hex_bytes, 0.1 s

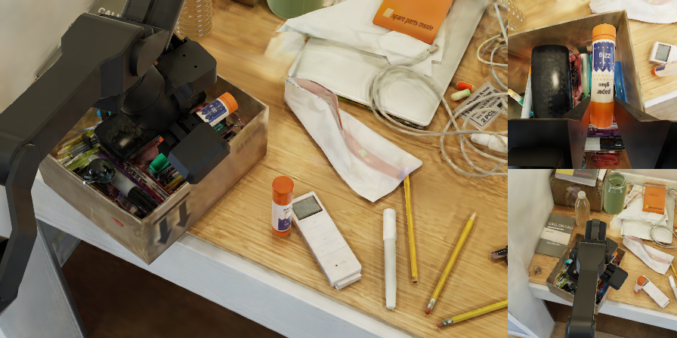R -93 813 601, 22 94 27, 65 6 -75, 21. Camera 932, 0 83 56, 100 0 0

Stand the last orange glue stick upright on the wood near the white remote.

82680377A83883786CDF6
